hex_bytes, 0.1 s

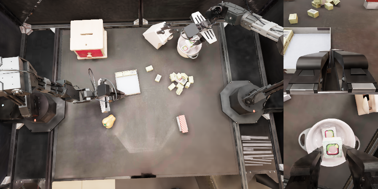R 236 825 443, -29 95 -7, -50 -9 86, 36. L -88 890 196, 89 43 14, 15 -1 -99, 1. Camera 917, 0 98 22, 100 0 0

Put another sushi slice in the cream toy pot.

86A80682080B7FF7A3960800800800800800800FFF
